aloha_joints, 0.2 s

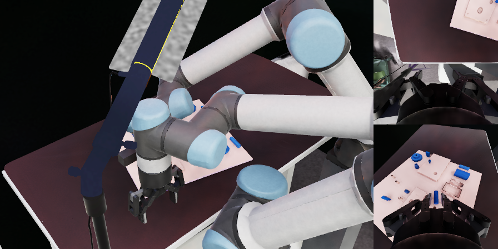R joints -132 -51 85 -99 -122 130, 400 196 65, 16 -62 -77, -97 -26 0, 27. L joints -161 -129 146 -106 -91 19, 151 441 152, -1 -1 -100, 0 -100 1, 85. Camera -401 825 925, 60 -52 -61, -66 -76 -1
[-2.813, -2.253, 2.545, -1.847, -1.580, 0.332, 1.00, -2.307, -0.887, 1.478, -1.728, -2.136, 2.275, 0.32]

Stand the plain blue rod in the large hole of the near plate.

[-2.810, -2.256, 2.548, -1.848, -1.580, 0.329, 1.00, -2.305, -0.876, 1.467, -1.717, -2.139, 2.286, 0.32]
